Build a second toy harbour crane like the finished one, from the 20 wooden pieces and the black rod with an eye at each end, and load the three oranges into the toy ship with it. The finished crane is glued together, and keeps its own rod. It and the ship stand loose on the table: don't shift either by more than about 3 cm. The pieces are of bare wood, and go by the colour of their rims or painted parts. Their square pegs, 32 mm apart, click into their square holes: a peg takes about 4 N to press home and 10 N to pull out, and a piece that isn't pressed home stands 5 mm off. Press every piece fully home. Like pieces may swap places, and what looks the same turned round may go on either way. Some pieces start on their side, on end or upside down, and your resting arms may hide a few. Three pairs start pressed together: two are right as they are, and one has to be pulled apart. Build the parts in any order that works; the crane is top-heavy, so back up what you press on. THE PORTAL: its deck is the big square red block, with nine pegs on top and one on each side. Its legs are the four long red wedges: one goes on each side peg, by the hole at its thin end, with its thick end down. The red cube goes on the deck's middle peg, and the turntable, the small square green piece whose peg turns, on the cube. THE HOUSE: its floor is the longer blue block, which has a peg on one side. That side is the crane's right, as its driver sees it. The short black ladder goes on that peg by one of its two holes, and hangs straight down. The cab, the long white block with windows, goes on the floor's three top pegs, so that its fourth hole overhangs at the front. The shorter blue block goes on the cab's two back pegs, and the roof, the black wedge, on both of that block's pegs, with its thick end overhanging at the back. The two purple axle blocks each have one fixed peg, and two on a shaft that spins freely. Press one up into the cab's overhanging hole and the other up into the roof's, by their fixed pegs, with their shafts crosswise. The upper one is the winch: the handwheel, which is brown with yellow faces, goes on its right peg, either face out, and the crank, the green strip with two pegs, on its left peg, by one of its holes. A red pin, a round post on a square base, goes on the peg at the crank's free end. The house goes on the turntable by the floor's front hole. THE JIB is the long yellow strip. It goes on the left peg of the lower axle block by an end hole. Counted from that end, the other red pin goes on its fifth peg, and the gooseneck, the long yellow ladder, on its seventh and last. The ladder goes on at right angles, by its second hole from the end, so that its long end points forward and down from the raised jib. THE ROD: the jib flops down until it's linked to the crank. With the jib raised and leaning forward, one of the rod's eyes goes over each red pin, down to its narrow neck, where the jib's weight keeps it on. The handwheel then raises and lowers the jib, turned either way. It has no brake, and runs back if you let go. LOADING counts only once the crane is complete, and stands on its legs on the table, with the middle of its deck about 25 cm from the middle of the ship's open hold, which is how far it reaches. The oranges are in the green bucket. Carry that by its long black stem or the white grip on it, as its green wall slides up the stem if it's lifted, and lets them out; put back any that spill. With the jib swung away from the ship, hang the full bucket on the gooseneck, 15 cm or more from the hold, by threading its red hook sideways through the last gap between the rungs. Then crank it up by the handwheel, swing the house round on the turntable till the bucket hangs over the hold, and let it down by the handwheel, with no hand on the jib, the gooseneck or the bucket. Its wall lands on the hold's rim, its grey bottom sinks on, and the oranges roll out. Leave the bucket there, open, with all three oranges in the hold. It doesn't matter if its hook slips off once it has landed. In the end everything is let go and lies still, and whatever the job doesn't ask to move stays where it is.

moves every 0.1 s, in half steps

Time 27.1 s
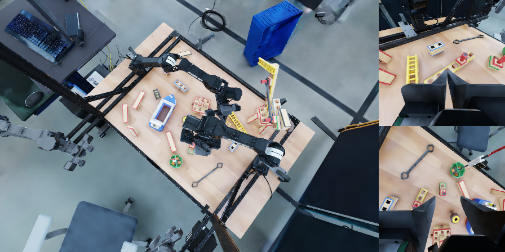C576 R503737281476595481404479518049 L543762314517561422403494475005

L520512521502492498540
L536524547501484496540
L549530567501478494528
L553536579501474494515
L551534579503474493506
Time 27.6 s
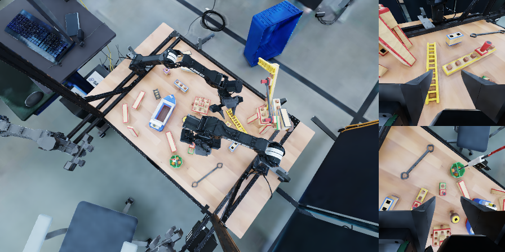C576 R503737281476595481404479518049 L553769328532561427409499459057

L534526559501482496500
L521516541501488496500
L509508519
L503504506
hold
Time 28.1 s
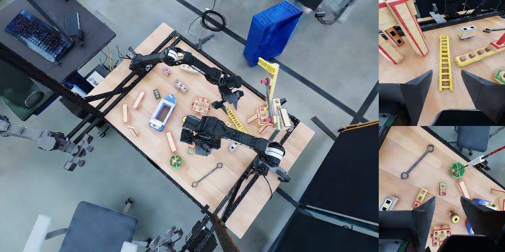C576 R503737281476595481404479518049 L557772335539560430412502452057

hold
hold
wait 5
L505506495500500500493
L512512488500500500492
L520520476500500500495
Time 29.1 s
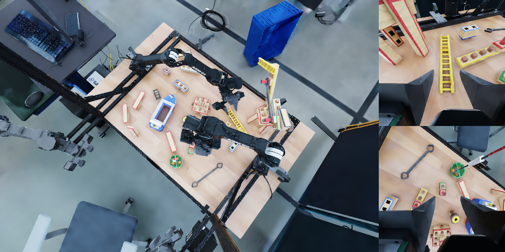C576 R503737281476595481404479518049 L559774333539560430412502452051

L523528468
L521528468
L518524471
L511516480
L506510487
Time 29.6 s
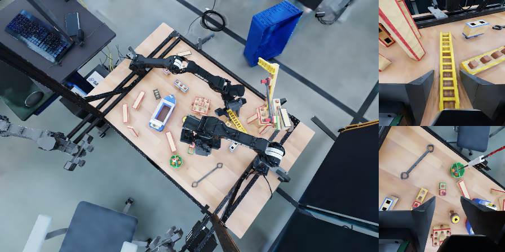C576 R503737281476595481404479518049 L563780327539561430412501453050

L503502493
hold
hold
hold
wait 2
L500500500500498500460
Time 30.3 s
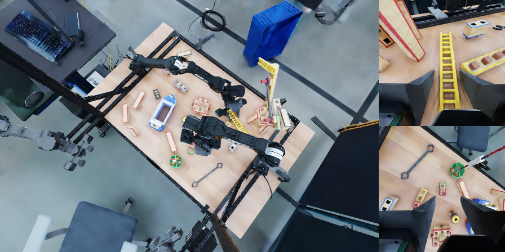C576 R503737281476595481404479518049 L563780326539561431412501452044

L498502500500498500460
L498502498500500500463
L500498500500500500470
L500498500500500500470
L500500500500500500470
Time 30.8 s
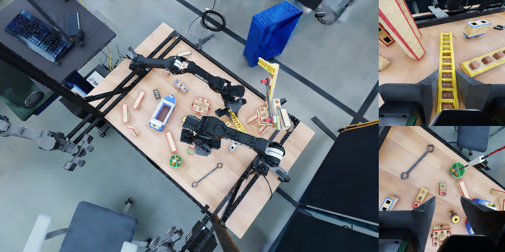C576 R503737281476595481404479518049 L563780327539561431412501452031

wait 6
R508500501500496502508 L500490500
R518500499501494504508 L500478500
R536502500501488508505 L489454492498504502490
R551504500502484512500 L479436485496506503490
R557504499502480512500 L452430465493514507490
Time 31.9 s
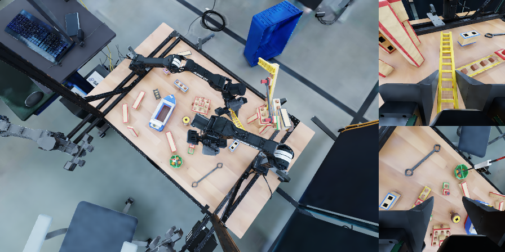C576 R511737281472594479404473509057 L560771324536560429411499454031

R557504499502480512500 L429430449492522511490
R544502499502486510500 L405448436490528516490
R530502497501490508500 L392460432489530518490
R514502498 L383472438489532520490
L379474441489532520490
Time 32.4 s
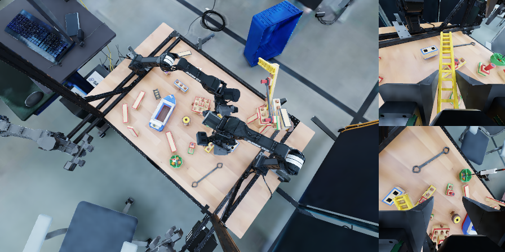C576 R519738280468592477406466499057 L535759309508556418404482478031

L383474450487530520490
L386476458489528520490
L414482471492522515490
L443488483495514509490
L475494494497506505490
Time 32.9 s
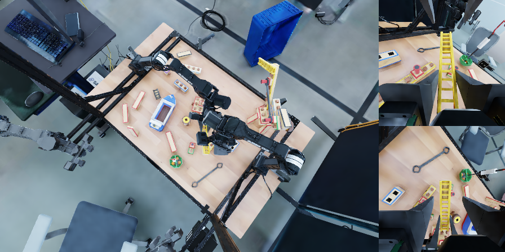C576 R519738280468592477406466499057 L514754300486549414405469498031

L491498497
hold
hold
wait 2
R494508499500500500493
R489520498500502498493
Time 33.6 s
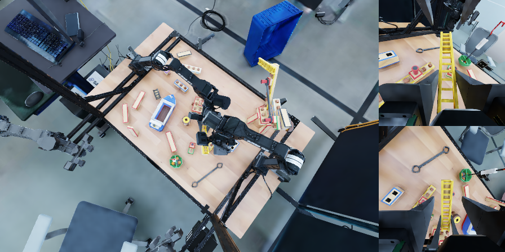C576 R518739280467592477406466499053 L513753300486549414405469498031

R483536495500502498495
R481546493500502500500
R482544491
R487538492
R491526493
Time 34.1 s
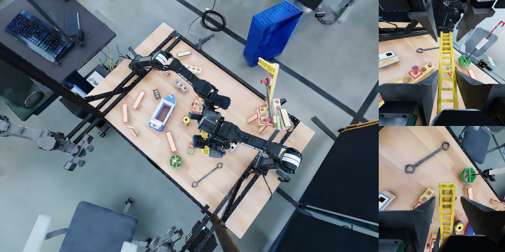C576 R514748278467592478406467500050 L513753300486549414405468498031

R493516497
R498508498
hold
hold
hold
hold
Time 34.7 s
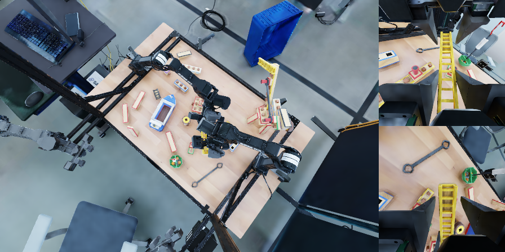C576 R514750278467592478406467500050 L513753300486549414405468498031

R500500500500500500460
R500500500500500500460
R500500500500500500463
R498498500500500500470
R498498500500500500470
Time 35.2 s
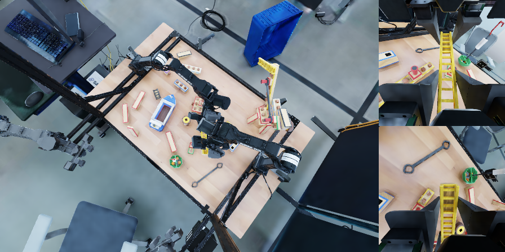C576 R514750278468592477406467500031 L513753300485549414405468499031

R500500500500500500470
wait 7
L500500502500500500519
L500500502500500500519
L500500500500500500517
L497500496
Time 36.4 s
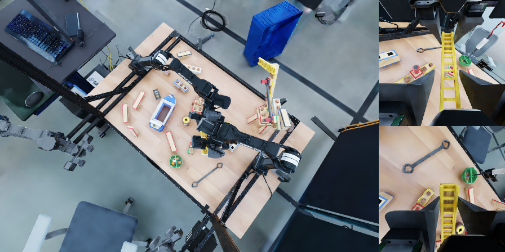C576 R514750278468592478406467500031 L514753301486549414405468498049

hold
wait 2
L500498502
L501496506
L504488522
L506482536
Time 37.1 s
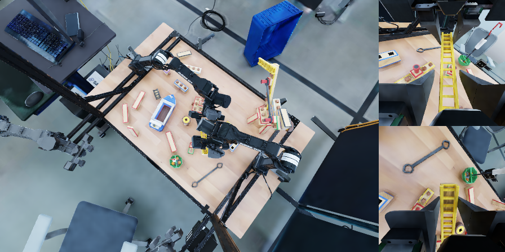C576 R514750278468592478406467500031 L514752303486549414405468498049

L508476547
L508474551
R500500500500502500490 L506478539
L504484528
R502502502495518493490 L500494512
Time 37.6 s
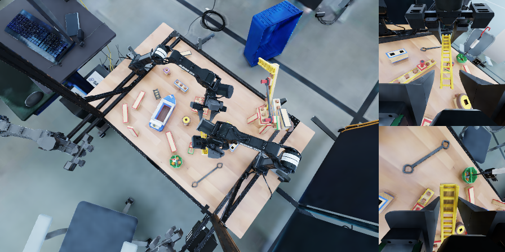C576 R514750278468592478405468503031 L516747312486549414405468498049

R503502504492534487490 L501498504
R503502506487556480490
R505504505484570474490
R505504507485580472490
R507504507485582472490
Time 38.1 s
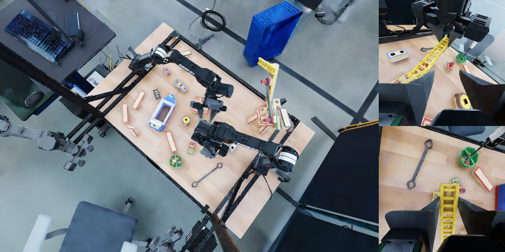C576 R515751279475595483417488555031 L516746312486548414405468498049

R507504507488582474490
R505504505490582475490
R505504505492582477490
R505504507494582477490
R505506507495584479490
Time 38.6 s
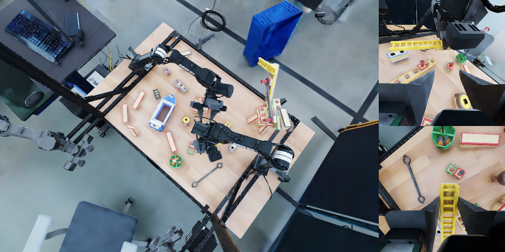C576 R516752281486598490473506596031 L516746312486549414405468498049

R505510507499584480490
R503520506499586482490
R501528508501586482490
R503552508504580485490
R503570506504576487490
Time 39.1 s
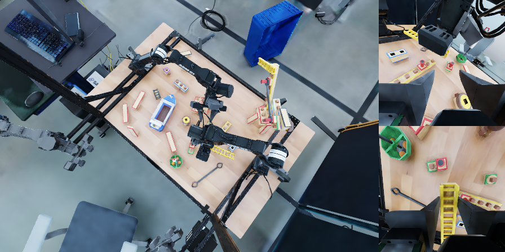C576 R517760283497600497544504590031 L516747312486549414405468498049

R505566503505556491490
R505552503503540493490
R504528501502518498490
R502510500
hold
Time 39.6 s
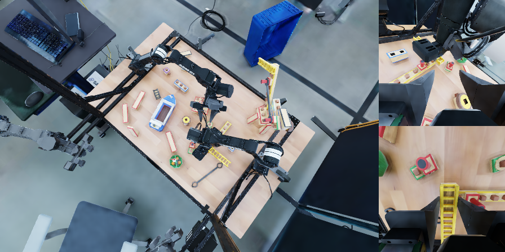C576 R518769283500600499564501577031 L516747312486549414405468498049

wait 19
R500506498
R500510500
R504516499
R504520497500500498490
R504518499
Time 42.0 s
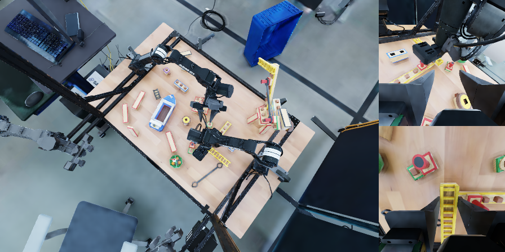C576 R518772283500600500564500577031 L516747312486549414405468498049

R502514500
R500512500
R500512500
R502508500
R504506497
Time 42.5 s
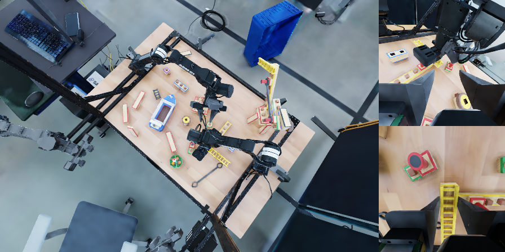C576 R518774283500600500564500577031 L516747312486549414405468498049

R502504500
R502504500
R502504498
R502504498
R502504498
R504504497
R502504498
R504504497
R504504499
R502504498
R502504498
R504504497
R504504499
R502504498
R502504498
R504504497
R504504499
R502504500
R502504498
R504504497
R504504499
R502502498
hold
R504502497
R504502499
R504502499
R504502499
R504504499
R502502500
R496500503
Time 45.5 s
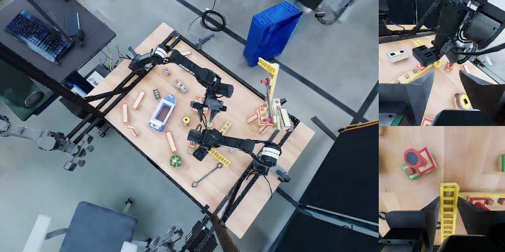C576 R519774283501600500564500577031 L516747312485549414405468498049

R494500501
R498500498
R499500494
R501500496
R504502497
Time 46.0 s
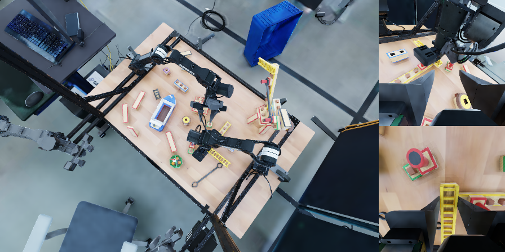C576 R518775282501600500564500577031 L516747312485549414405468498049

R504500501
R505500505
R501500506
R497500505
R492500503
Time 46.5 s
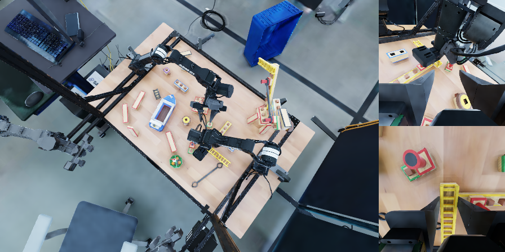C576 R518775283501600500564500577031 L516747312485549414405468498049

R494500499
R497500496
R500498498
R502498500
R504498499
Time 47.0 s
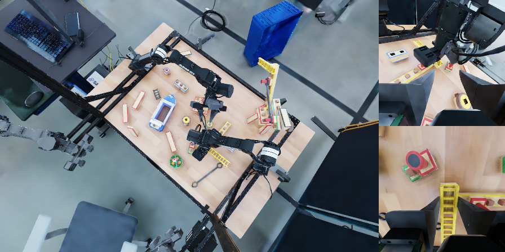C576 R518775283500600500564500577031 L516747312485549414405468498049

hold
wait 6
R500502500
R500504500
R500508500
R502512500
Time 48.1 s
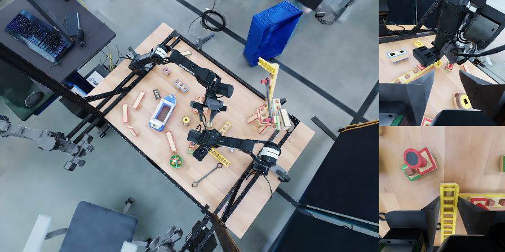C576 R518775283500600500564500577031 L516747312485549414405468498049

R502512500
R502512500497500496490
R502508500497500494490
R500504500
R502504500501500496490
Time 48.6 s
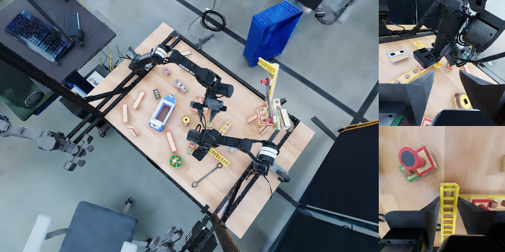C576 R518776283502600499564500577031 L516747312485549414405468498049

R502504498503500495490
R502504498506500499490
R504504497507500503490
R504504499503500506490
R502504500499500506490
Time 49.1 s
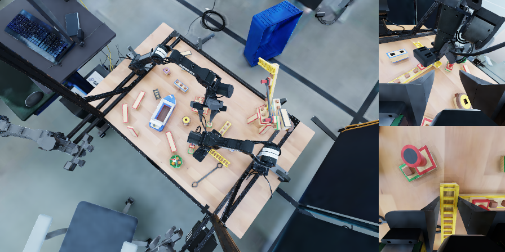C576 R518776282500600502564498577031 L516747312485549414405468498049

R502504500495500505490
R502504500494500503490
R502504498494500499490
R502504500493500497490
R502504500
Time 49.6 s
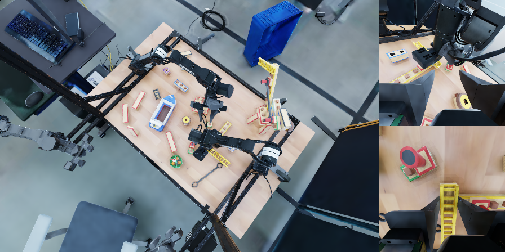C576 R518776283498600498564502577031 L516747312485549414405468498049

R502504500499500496490
R502504500503500495490
R502504500
R502504498
hold
